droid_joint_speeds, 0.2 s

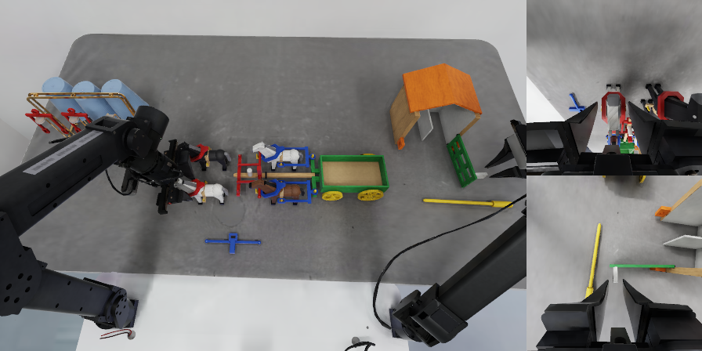R joints -41 134 122 -91 -18 -140, 331 -534 80, 1 37 -93, 99 9 5, 23. L joints -12 92 61 -53 19 -104, 272 177 72, 0 -34 -94, 100 2 -1, 51. Camera 3 -16 717, 43 3 -90, 3 -100 -2

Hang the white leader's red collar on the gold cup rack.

[0.00, 0.00, 0.00, 0.00, 0.00, 0.00, 0.75, 0.00, 0.00, 0.00, 0.00, 0.00, 0.01, 0.47]
